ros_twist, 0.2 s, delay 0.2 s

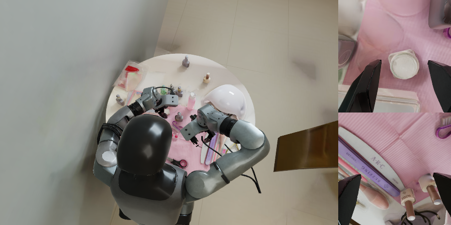R 243 -131 100, -1 0 -100, 74 67 -1, 80. L 347 36 15, 6 -36 -93, -98 -19 1, 53. Camera -82 -69 897, 44 9 -90, 21 -98 0

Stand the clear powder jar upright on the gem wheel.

right_twist: {linear: {x: 0.000, y: 0.000, z: 0.000}, angular: {x: 0.00, y: 0.00, z: 0.00}}
right_gripper: {position: 0.081}
left_twist: {linear: {x: -0.001, y: 0.003, z: -0.015}, angular: {x: 0.00, y: 0.00, z: 0.00}}
left_gripper: {position: 0.052}
